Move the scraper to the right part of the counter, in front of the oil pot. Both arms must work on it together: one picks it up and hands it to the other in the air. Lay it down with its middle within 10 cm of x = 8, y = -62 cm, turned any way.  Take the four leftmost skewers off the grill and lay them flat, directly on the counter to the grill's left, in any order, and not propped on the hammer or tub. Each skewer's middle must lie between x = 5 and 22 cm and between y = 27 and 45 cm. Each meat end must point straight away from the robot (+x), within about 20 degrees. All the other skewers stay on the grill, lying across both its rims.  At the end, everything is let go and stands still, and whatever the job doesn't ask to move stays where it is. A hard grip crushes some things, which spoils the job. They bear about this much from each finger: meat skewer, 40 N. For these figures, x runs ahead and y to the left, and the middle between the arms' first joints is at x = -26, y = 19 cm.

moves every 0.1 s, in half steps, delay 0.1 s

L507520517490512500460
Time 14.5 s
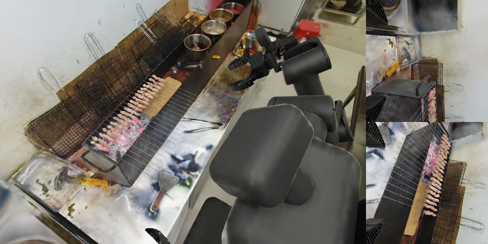C556 R539652403420559508513504599106e621659343 L457682266427526564566500575105e564631177

L512540535481522501460
L516554555472534502460e418538455
L521566566467542501474e398550454
L522568570465544502491
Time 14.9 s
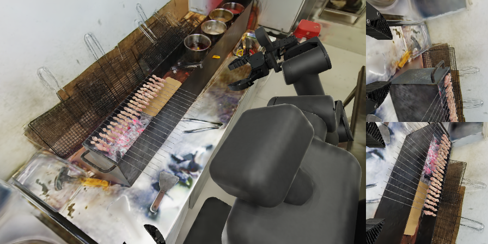C556 R539652403420559508513504599106e621659343 L460693273440538570578511561065e554637172

L520566571468544503500
L521564573468544503500
L520566571466544504500
L520566574468544503500
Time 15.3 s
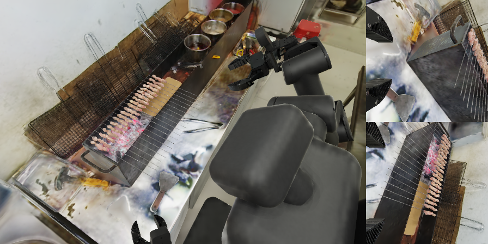C556 R539652403420559508513504599106e621659343 L466710288466559573594524525060e528651171

L520568574467544501500
L520566574465544502500
L520566574466544504500
L520566574468544503500
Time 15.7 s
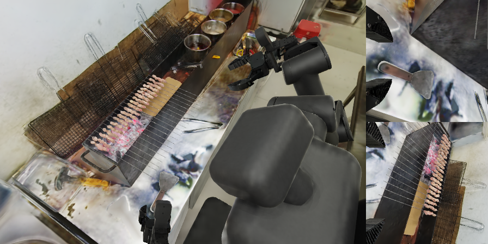C556 R539652403420559508513504599106e621659343 L471725301487577563596525489060e503664184

L518568572468544503500
L512554562473536504500
L509544548476530504500
L504524524488516504500
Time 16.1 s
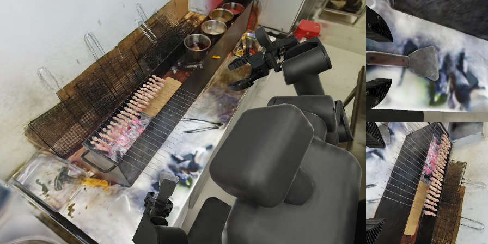C556 R539652403420559508513504599106e621659343 L474736311500587549590521462060e486669201

L498506511
hold
hold
hold
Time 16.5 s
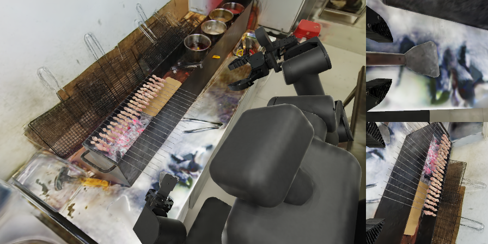C556 R539652403420559508513504599106e621659343 L474738314501589546588521457060e483669206

hold
L496526512
L493550525
L494560526499500498491
L495556525499500498491
L498546521499500498493
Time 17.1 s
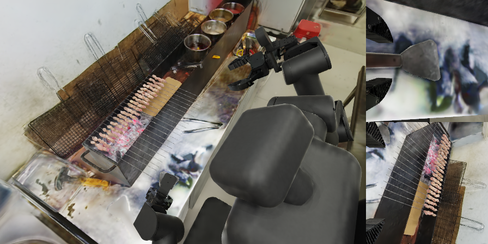C556 R539652403420559508513504599106e621659343 L473748319502588547588521457054e485671211

L500538517
L500522510500500500460
L501508504500500500460
L501500502500500500460
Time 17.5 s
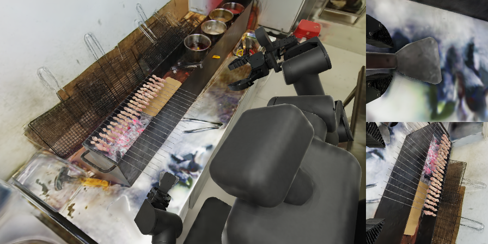C556 R539652403420559508513504599106e621659343 L473753321502589546588521457035e486673214

L503500501500500500473
L503500501500500500473
L503500501500500500473
L500500500
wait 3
L508472480502496499490
L516444460502490496490
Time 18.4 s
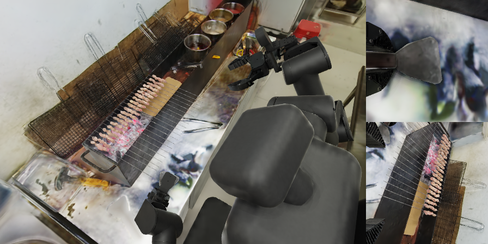C556 R539652403420559508513504599106e621659343 L473751320501589546588521458028e488673212

L509442460511470488490
L498450470518454480490
L490470471518446477490
Re513490498 L484478480518446477490
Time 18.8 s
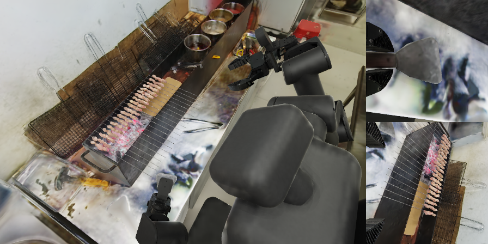C556 R539652403420559508513504599106e621658343 L474742314498585553597515481028e495673204

Re515488497 L483486483517446476490
R505500504 L479488483516444477490
R487524475501488494460 L480492485516444477490
R474548448501474487460 L481492486518444477490
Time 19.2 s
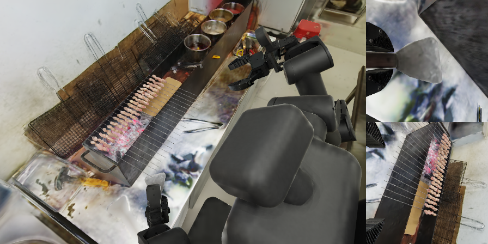C556 R539653403420560507512503599104e623657343 L470739311489578561598499520028e515675203

R466574419502464482460 L478492486518444477490
R462586407505458479475 L477494484518444477490e581492529
R460592396505460482491 L477492484518446477490e570490532
R460590394507464485500 L476494483517446479490
